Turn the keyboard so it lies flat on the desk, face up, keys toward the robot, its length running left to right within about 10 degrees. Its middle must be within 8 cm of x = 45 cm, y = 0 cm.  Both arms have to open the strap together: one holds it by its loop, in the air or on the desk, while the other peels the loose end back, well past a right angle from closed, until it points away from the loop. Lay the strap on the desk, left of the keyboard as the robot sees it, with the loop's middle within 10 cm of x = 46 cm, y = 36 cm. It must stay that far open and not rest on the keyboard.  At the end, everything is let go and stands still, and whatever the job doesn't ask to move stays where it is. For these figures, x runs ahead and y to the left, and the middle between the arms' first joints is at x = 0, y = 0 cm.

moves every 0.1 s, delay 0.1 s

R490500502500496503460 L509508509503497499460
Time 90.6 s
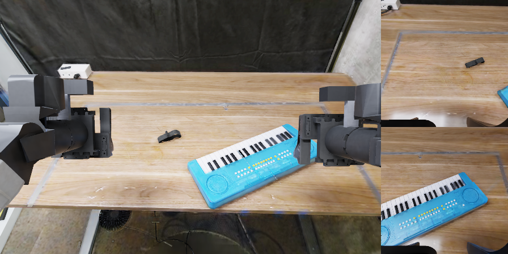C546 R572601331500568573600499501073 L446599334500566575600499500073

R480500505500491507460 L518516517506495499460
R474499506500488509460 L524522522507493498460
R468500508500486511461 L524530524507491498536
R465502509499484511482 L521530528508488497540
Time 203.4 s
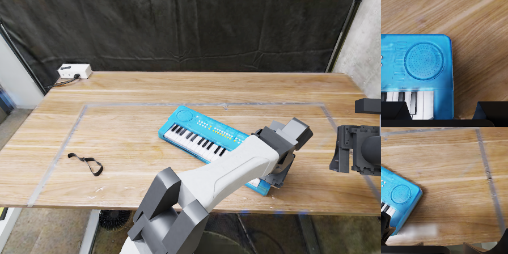C546 R595612328506578562600500491061 L559643337532585541582497442026

L499501514508494499525
L499501514507495499525
L499501514507495500524
L498501510505496500505
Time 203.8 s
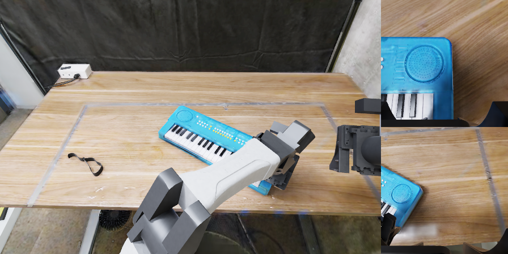C546 R595612328506578562600500491061 L560643338532583546583499444049

L497501506502497500500
L498502503
L498502501
L498502501
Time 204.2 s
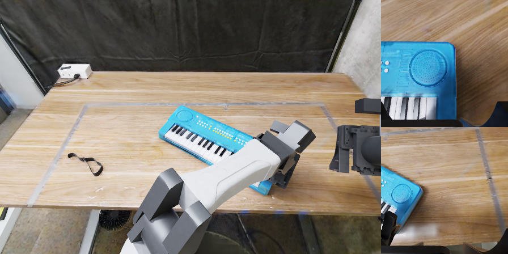C546 R595612328506578562600500491061 L560643340531582549584501445051

L498493501
L498484501
L499466501501499498500
L499451502502499497500
L497464500
L495480498
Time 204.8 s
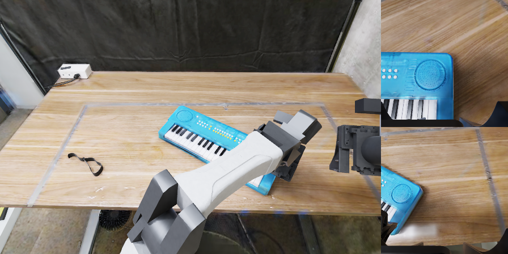C546 R595612328506578562600500491061 L561632341534579552584500445051

L492500496497499503500
L490507495496499504500
L494505497498499503500
L496503498
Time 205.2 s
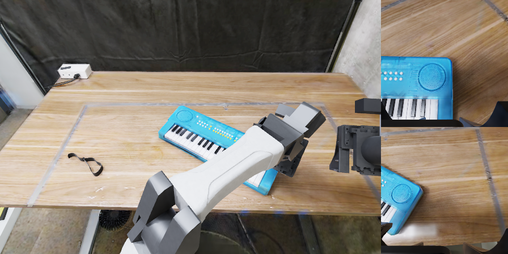C546 R595612328506578562600500491061 L560629340534579552584500446051

L496503499
L496503499
L496503499
L497503499
L497503498
L497503498
L497503499
L497503499
L497503499
L497503498
L497503498
L497503499
L497503499
L498503499
L498503499
L498502499
L498502499
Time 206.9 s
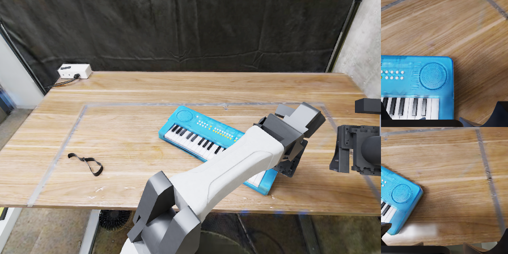C546 R595612328506578562600500491061 L560629340533579552584501446051

L498502499
L499502500
L485501506499500500508
L472499513499500500508
L461496518499500499505
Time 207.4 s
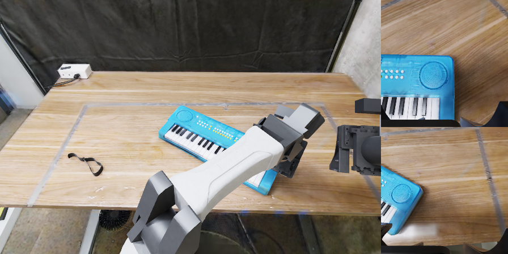C546 R595612328506578562600500491061 L558631340531580551584501446056

L458481524502500496500
L463466527505501492500
L469460526507503491500
L472462523507504491500
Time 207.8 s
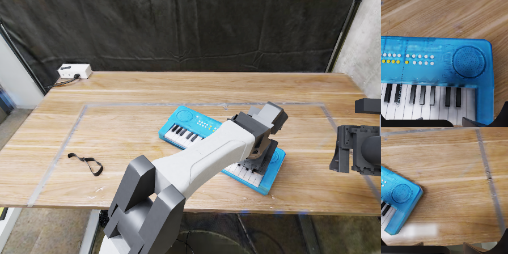C546 R595612328506578562600500491061 L543637346525584548586504449059

L471470521505504493500
L468477519504504494500
L465480519503504495500
L463480518503504495500
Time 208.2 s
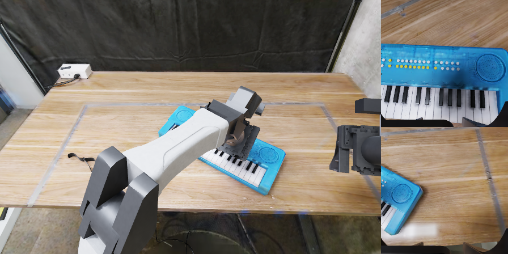C546 R595612328506578562600500491061 L531631354528582550586502449059

L465477519504504495500
L466476519505504495500
L467477520505505495500
L467479519504505495500
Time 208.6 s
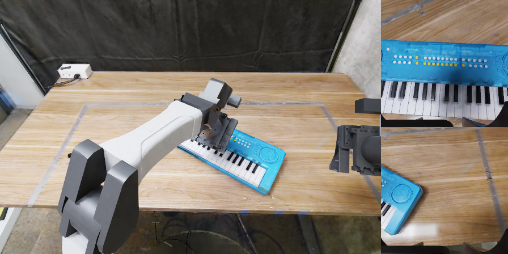C546 R595612328506578562600500491061 L517630361529582550586502449059

L467482520504505496500
L466484520504504496500
L467484520504504496500
L467485521504504496500
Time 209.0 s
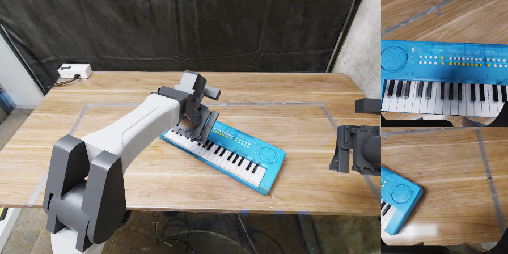C546 R595612328506578562600500491061 L505630368530581551586501448059

L467486522504504496500
L468487524504505496500
L469489525504505497500
L469496524502505497500
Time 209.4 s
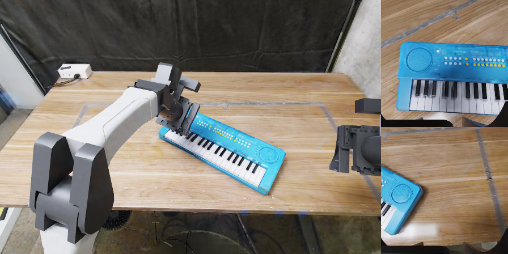C546 R595612328506578562600500491061 L492627376532578553585501448059

L470503519499505498500
L480507510498504499500
L483506507497504499500
L487504505498504499500
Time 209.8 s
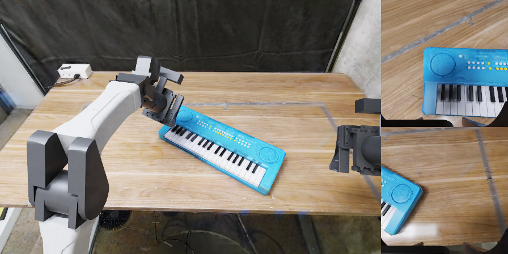C546 R595612328506578562600500491061 L481626383532577555585501448059

L489501507499504498500
L491501505499504498500
L489502505499503498500
L490502504499502498500
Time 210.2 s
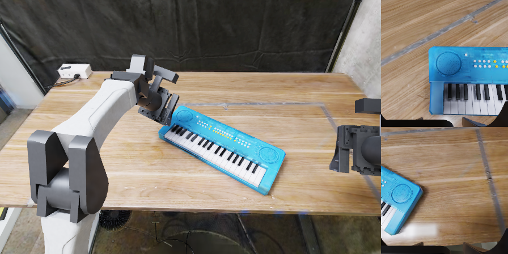C546 R595612328506578562600500491061 L478627386534577554584501446059

L492502503498502498500
L493502503498502498500
L494501503499502498500
L494502502
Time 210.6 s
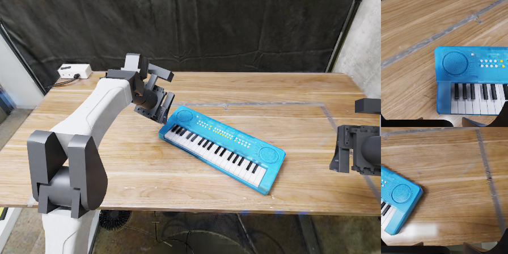C546 R595612328506578562600500491061 L475627388534577554584501446059

L496502500
L498502500
hold
hold
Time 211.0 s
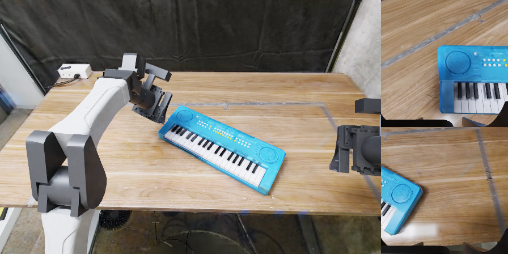C546 R595612328506578562600500491061 L473627388534577554584501446059

hold
hold
hold
hold
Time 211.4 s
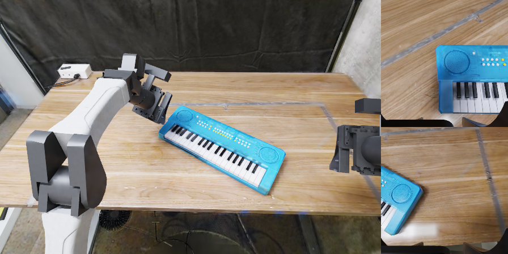C546 R595612328506578562600500491061 L473628388536577553583500445059

hold
hold
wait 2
L504513506499500501500
L506524510498500502500
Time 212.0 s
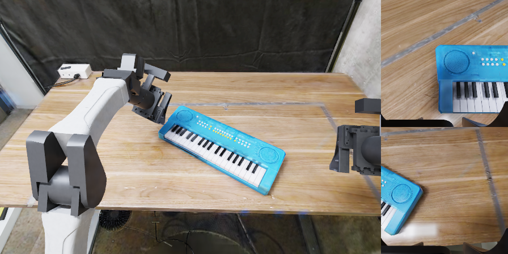C546 R595612328506578562600500491061 L473628388536577553583499444059

L507525509498500502500
L505529505497500502500
L504523504
L505518506
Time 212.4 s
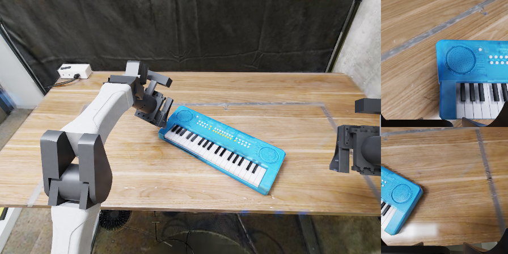C546 R595612328506578562600500491061 L474636390536579550583497445059

L505516506
L505517505
L504519502
L504519501
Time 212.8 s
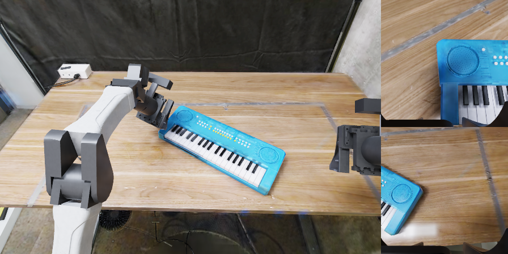C546 R595612328506578562600500491061 L474638392536578551583498444059

L504518500
L504517500
L504515500
L503515500
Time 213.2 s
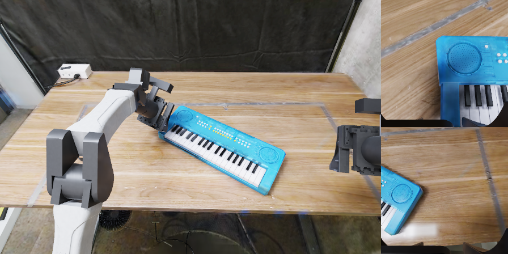C546 R595612328506578562600500491061 L474642392536579550583498444059

L503512500500500502460
L503510500500500502460
L502508501500499503460
L498508504501498503474
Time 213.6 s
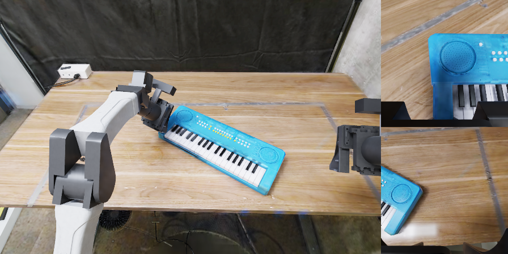C546 R595612328506578562600500491061 L476643390537579549582497443027

L498508504501498502474
L498508504501498502474
L498508504501498502490
L498508504501498502490
L498508504501498503490
L498508504501498503490
L498507504
L498507504
L498507504
L498507504
L497507504
L496499503500498503490
L495491502499497503490
L490487495496495505490
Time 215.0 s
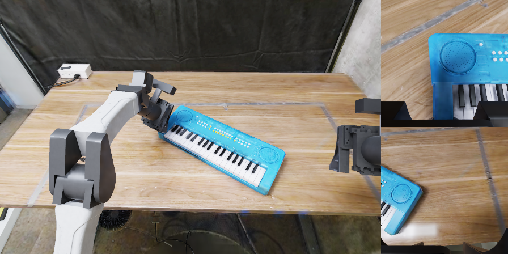C546 R595612328506578562600500491061 L476643390537579548582497443027

L485484488494492507490
L476485476494488507490
L469487467494485506490
L471486469496485504490
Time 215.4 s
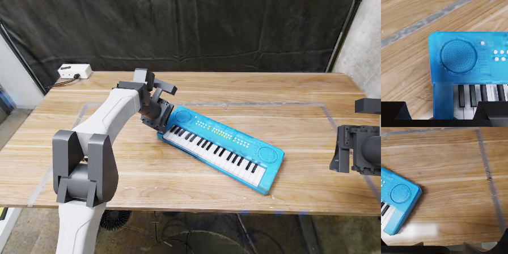C546 R595612328506578562600500491061 L475643388532583546584498445026

L467484462496483503490
L466485461498482502490
L470484467499484502490
L471485464499483501490
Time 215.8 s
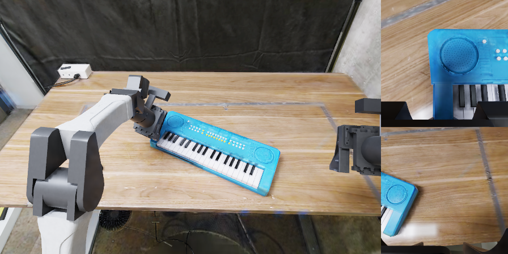C546 R595612328506578562600500491061 L469643378525585546589499455026

L473485464501483501490
L477484468502485501490
L477484463501484501490
L480484463502483500490
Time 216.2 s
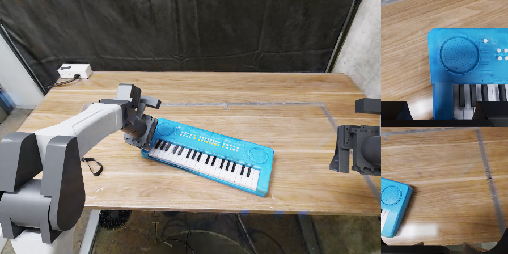C546 R595612328506578562600500491061 L463643368518586547594500465025

L483484468502485500490
L484484463501484500490
L486485463503484500490
L488484468504485500490
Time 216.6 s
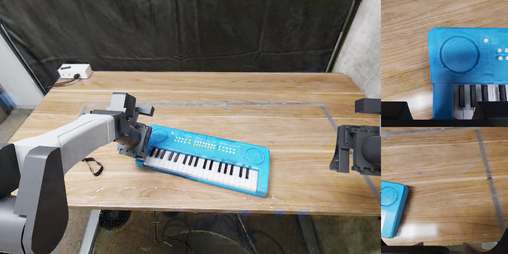C546 R595612328506578562600500491061 L460643358513587548597500475025

L491484464503484500490
L494484464504484500490
L495484470504486500490
L496485471504486500490
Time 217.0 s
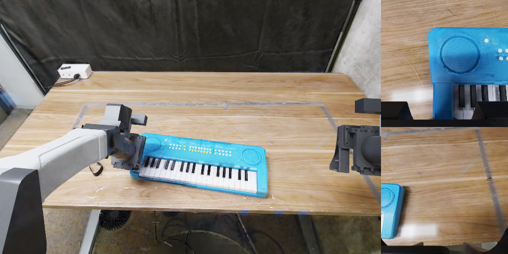C546 R595612328506578562600500491061 L457643346506587549599500487025

L498485476505487500490
L499489478506488500490
L499495481506490500500
L502500489505493500500
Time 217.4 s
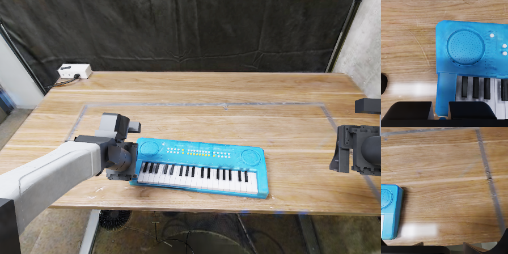C546 R595612328506578562600500491061 L456642339501587549600501497000

L500500500500500500500
L500500500500500500500
L500498501
L502498498
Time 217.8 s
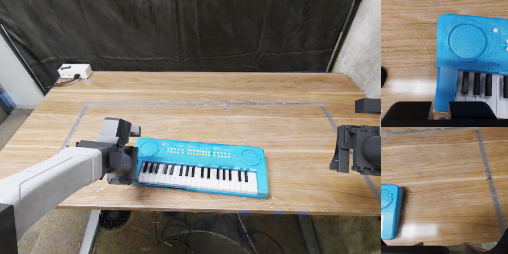C546 R595612328506578562600500491061 L456643336499587549600501500000

L502498498
L502498498
L500489494
L499480490
L495462485502499500540
L491443482505498499540
L482429486511495499540
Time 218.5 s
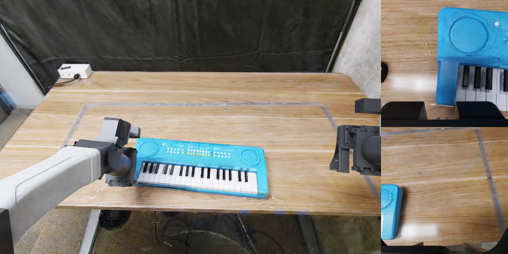C546 R595612328506578562600500491061 L456641333499588547600502500018

L475426488515493499531
L471433487514491500514
L471440485512491500507
L481460487507495500500
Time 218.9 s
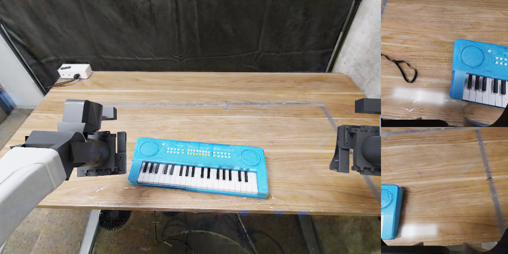C546 R595612328506578562600500491061 L448619332495580560600500508062

L490477489504497500500
L498490490
L501495491
L501494492
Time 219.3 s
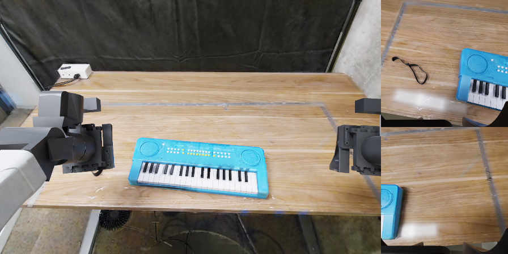C546 R595612328506578562600500491061 L444613331493578563599499512059

L501494494
L501493494
L501493494
L501493494
L501493494
L501493494
L501493495
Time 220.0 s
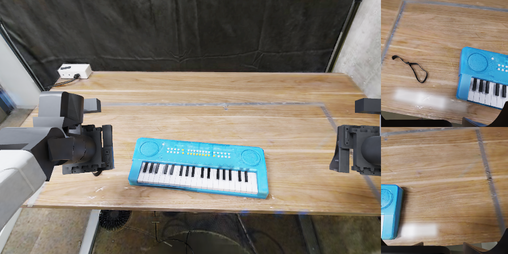C546 R595612328506578562600500491061 L444613330493578562599499512059

L501494496
L500498498
hold
hold
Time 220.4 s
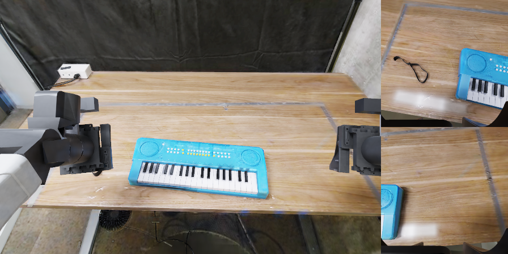C546 R595612328506578562600500491061 L444611330493577564599499512059

hold
hold
hold
hold
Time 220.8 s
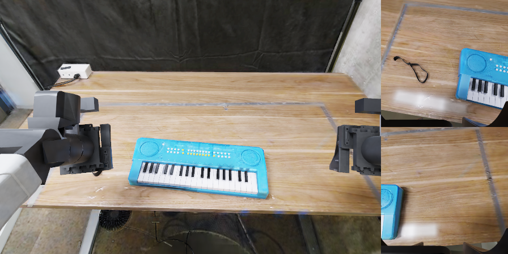C546 R595612328506578562600500491061 L444611330493577564599499512059

hold
hold
hold
hold
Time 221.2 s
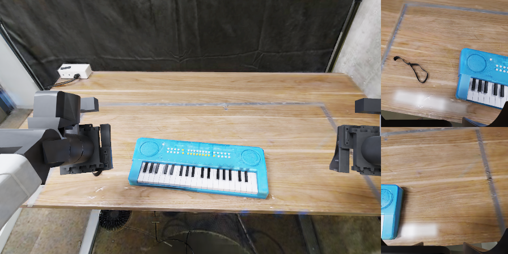C546 R595612328506578562600500491061 L444611330493577564599499512059

hold
hold
hold
hold
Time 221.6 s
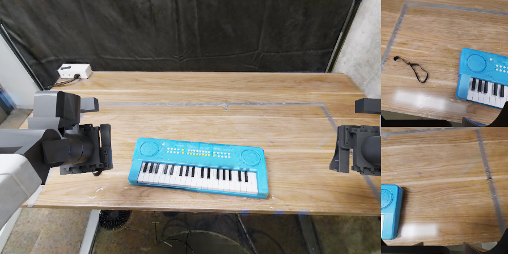C546 R595612328506578562600500491061 L444611330493577564599499512059

done
